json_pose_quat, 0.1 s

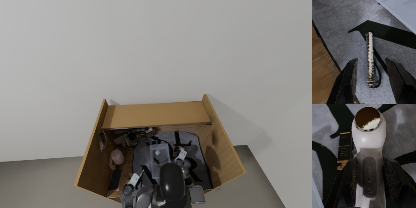R 308 -122 60, 72 -27 -64, -46 -87 -16, 30. L 132 218 69, 67 -30 -67, -49 -86 -10, 35. Camera -93 65 1111, 69 2 -72, 1 -100 -2
{"right": {"position": [0.308, -0.122, 0.060], "rotation": [0.031, 0.869, -0.251, 0.425], "gripper": 0.030}, "left": {"position": [0.132, 0.218, 0.069], "rotation": [0.057, 0.879, -0.254, 0.399], "gripper": 0.035}}

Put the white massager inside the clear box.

{"right": {"position": [0.308, -0.120, 0.061], "rotation": [0.027, 0.869, -0.250, 0.426], "gripper": 0.000}, "left": {"position": [0.131, 0.218, 0.069], "gripper": 0.036}}
